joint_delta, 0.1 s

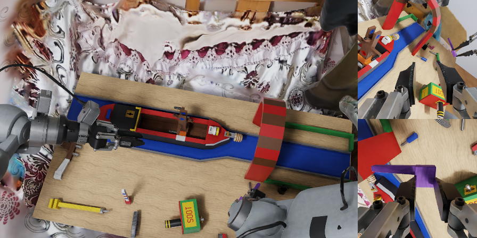R joints -98 -76 68 137 -38 24 -33, 330 -87 286, 35 2 -93, -82 49 -30, 23. L joints -15 -20 63 -86 -85 27 63, 461 163 354, 3 -93 -36, -75 -26 60, 25. Camera 106 59 1290, 40 1 -92, 3 -100 0

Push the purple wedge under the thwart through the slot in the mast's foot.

R480497544479532504449477 L509482504494484510500499
